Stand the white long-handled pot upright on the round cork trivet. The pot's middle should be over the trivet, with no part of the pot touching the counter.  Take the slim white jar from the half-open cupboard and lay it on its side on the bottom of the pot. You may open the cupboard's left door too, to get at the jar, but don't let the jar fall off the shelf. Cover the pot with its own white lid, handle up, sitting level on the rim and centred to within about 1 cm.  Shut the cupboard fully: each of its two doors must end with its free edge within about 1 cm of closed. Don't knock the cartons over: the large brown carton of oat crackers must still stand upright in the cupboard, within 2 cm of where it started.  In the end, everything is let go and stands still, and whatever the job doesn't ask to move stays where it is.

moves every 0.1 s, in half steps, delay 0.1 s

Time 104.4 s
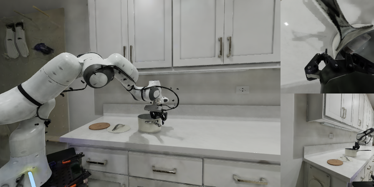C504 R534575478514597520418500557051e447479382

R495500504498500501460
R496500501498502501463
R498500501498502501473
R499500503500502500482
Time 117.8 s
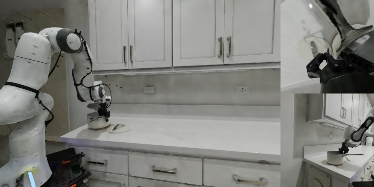C504 R420573499509597523418494557040e403443389

R501466497496500499500
R501434497493500498500
R512404498491500497500
R525406494489500491500
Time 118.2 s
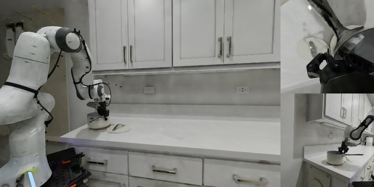C504 R418568500506597523418492557040e402442388

R534402487485498488500e444478466
R530430484486498490500e472488473
R552458485491494492500
R578480487494490496500
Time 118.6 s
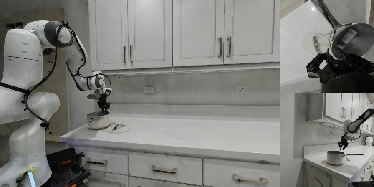C504 R420554500509598519417497556040e394439383

R595496483497486497500
R573502486496490499500
R563518492496492499514
R535520499496494499514
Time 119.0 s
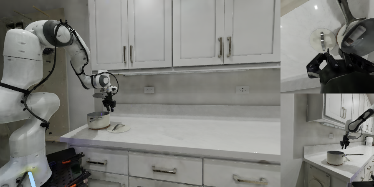C504 R433553498510598519415499552042e396440383

R540532501497494499511
R554540505498492501500
R551534506500492500500
R552550510501494504509
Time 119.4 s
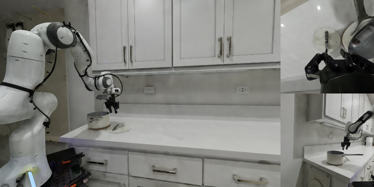C504 R440557497511598516413502549054e400441385

R551564513501496504509
R549568515503496503507
R534578518
R520578521
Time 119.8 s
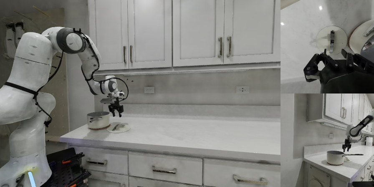C504 R447566495510598515411502546064e411445386

R510564522
R505554521
R508542523
R511534520503504497500e538530513
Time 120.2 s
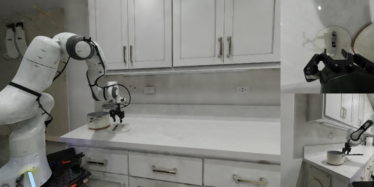C504 R448577495508599515411500545064e419451388

R513520519503504497500e532524506
R513516519503506497500
R514514516504506499500
R515514514503506497500
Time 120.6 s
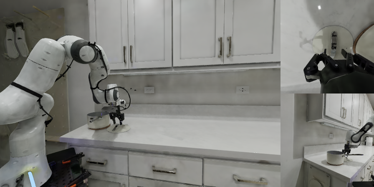C504 R447581496508599515411500545064e423454389

R515516512503504497500
R513516513503504497500e525520504
R511516515503504497500e526522502
R513512515503504497500
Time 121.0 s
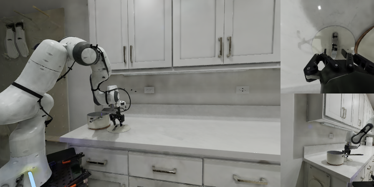C504 R448584496508599515411500545064e426456390

R513506515504506499500
R515498512504506499500
R516494509503506497500
R515494508503504497500
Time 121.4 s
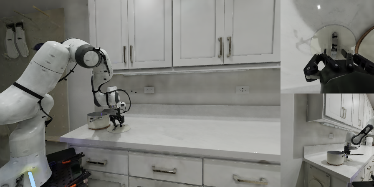C504 R447586497507598516411500545064e428458390

R515494506503504495500
R512494504
R509496503
R505498503
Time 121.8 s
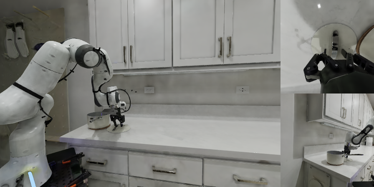C504 R449585498509598516411501546064e428458390

hold
hold
hold
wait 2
R498500501500500500460
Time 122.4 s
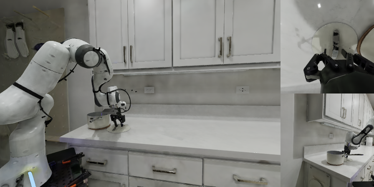C504 R449585498510598517412501547064e428458390

R498500501500500500460
R498500501500500500460
R498500501500500500460
R498500501500500500460
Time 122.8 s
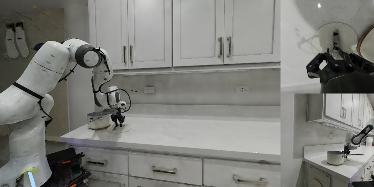C504 R449585498510598517412501547037e428458390

R498500501500500500468
R499500498498500501477
R499500498498500501478
R499500498498500501478
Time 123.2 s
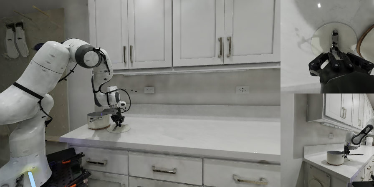C504 R449585498510598517412501547022e428458390

R499500498498500501478
hold
hold
hold
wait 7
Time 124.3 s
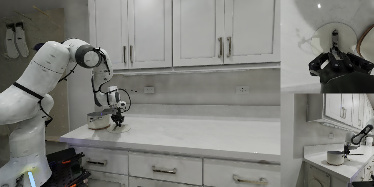C504 R449585498510598516412501547022e428458390

hold
R507472496
R513444496
R519400494502494499490
R523360494503488497490
R529332492502484493490
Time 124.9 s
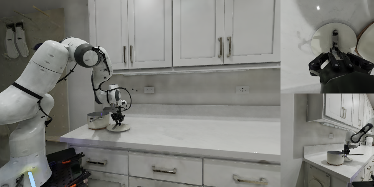C504 R449580498506599516411498546022e427456388

R530322490501482491490e441446431
R512328492501480489490e442452439
R495338497499478492490
R465388508500480494490
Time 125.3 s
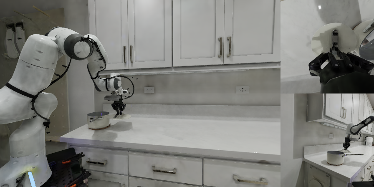C504 R451556498505598517408498538022e421450379

R442430517500484494490
R425466523500486494490
R446482514501492496490
R442490515501494496490
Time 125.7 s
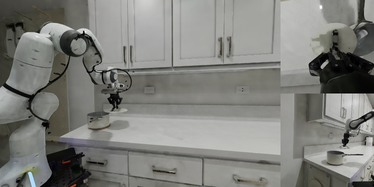C504 R442546501504599517405498530022e417447377

R439494518503494495490
R424494525503494495490
R442492522502498493490
R437492525502498493490
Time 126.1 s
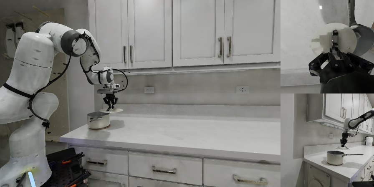C504 R431546503502599516403498524022e415446379

R434492529504498492490
R422494532504498494490
R441492526504500494490
R439494527504500494490
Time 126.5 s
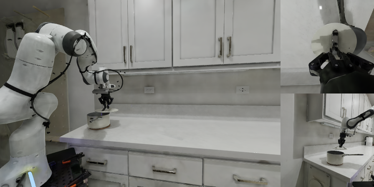C504 R420547506502599515402499520022e413446382

R436492530506500494490
R430494532507500496490
R444494529507500496490
R452498527507500496490
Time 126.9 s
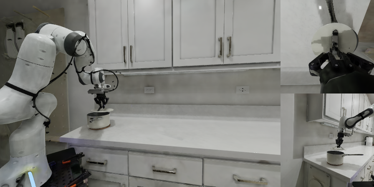C504 R409547509501599515401499517022e411445385

R462502525507502496490
R468504525507502496490
R472504524507504496490
R484500522507504496490
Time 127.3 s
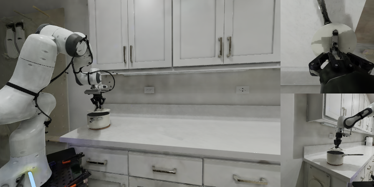C504 R402548510501599515401499514022e409445387

R496504518507504496490
R504506518507506496490
R508510516507506496490
R508510516509506495490
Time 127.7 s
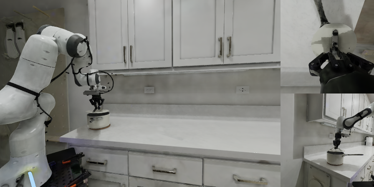C504 R399550511501599514401499514022e409445389

R508512516509506495490
R505512515509506495490
R507506515509504495490
R507500515508504493490
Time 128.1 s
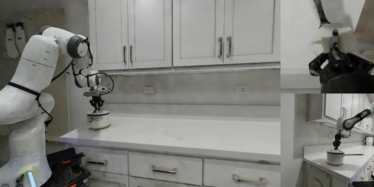C504 R399552511500599514401498515022e409445390

R509496514508504493490
R510494516508504493490
R510494516508504493490
R510494516508504493490
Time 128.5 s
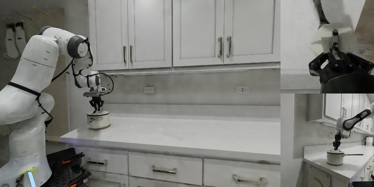C504 R399553511500599514401498515022e409446391

R508494512507504496490
R506496506505502496490
R505498503
R504500499
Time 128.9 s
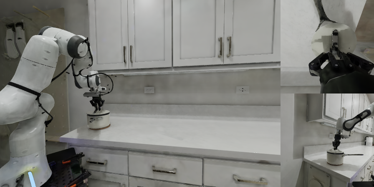C504 R400552513502598517401500516022e408446391

R503500497
R503500497
hold
hold
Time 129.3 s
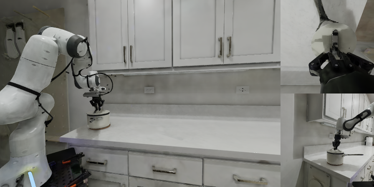C504 R400552513503598518401501516022e408445391

hold
hold
hold
hold
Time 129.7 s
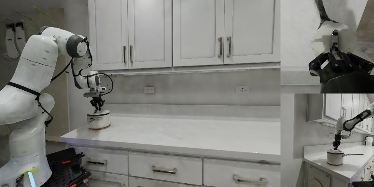C504 R400552513504598518401501516022e408445390

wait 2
R498504501
R498510501
R500514500
R500518500
R503520501
R501522504
R499516504
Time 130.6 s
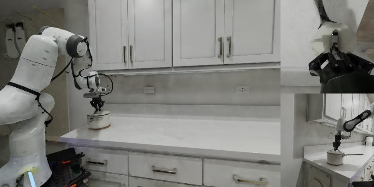C504 R401554512504598518401501516022e408445390

R496512506
R494508508
R494508508
R496508508
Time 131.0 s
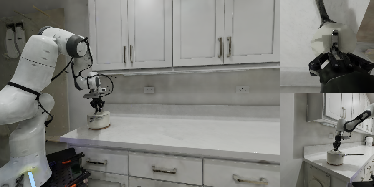C504 R401555512504598518401501516022e408445391

R496506508
R497506505
R496506501
R496506499
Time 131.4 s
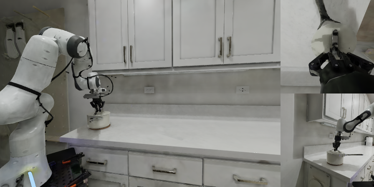C504 R401555513504598518401501516022e408445392

R496506499498500501528
R495506497498500501528
R495506497499500503528
R497504497499500503520
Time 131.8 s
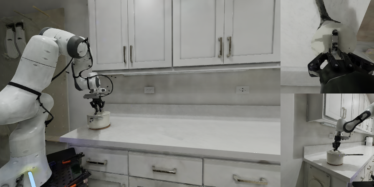C504 R400555513505598518401502516034e408446392

R501502496499500503511
R501502497
hold
R503500497
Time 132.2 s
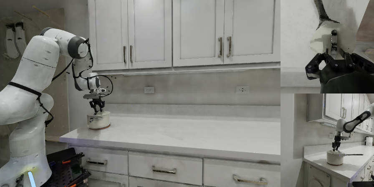C504 R400556513503598518401500516050e409446392

R503498497
R503498497
R503498497
R503498497
R503498497
R503470497
R501442497
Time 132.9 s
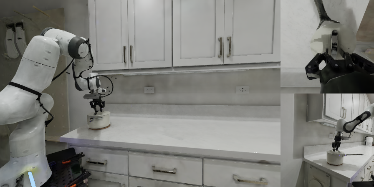C504 R400556513503598518401500516050e409446391

R496406489499500498519
R492382477500500500518
R491384467497498499534
R493398460497498497525
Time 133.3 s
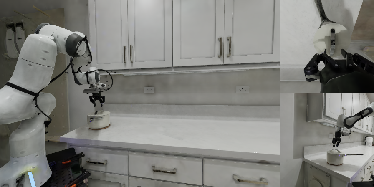C504 R400542513503598519402500518066e408444386

R491442467496496499516
R488478477496496501508
R484504482495496504500
R482514485496494506500
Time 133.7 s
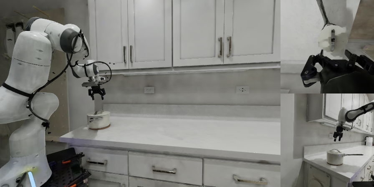C504 R402530510506598520402503519087e407443379

R481514487496494506500
R481514487496494506500
R484514489497496503500
R487512492
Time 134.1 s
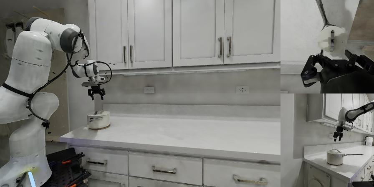C504 R401531509505598519402501517087e407443379

R494508494
R497504499
hold
R503500503
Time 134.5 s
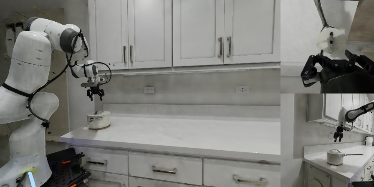C504 R399532508504598517401501516087e407443379

R503500503
R501500504
R501500504
R499500504
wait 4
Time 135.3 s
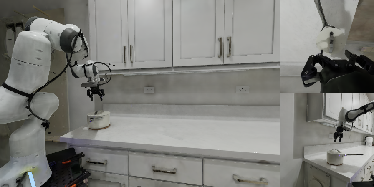C504 R399532508504598518401501516087e407443379

hold
hold
hold
hold
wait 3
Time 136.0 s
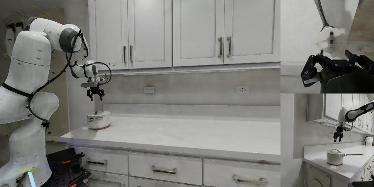C504 R399532508504598518401501516087e406442379

hold
hold
hold
hold
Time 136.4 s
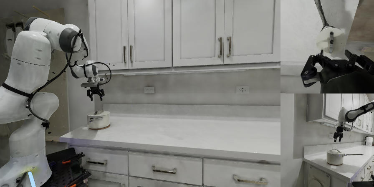C504 R399532508504598518401501516087e406442379

done
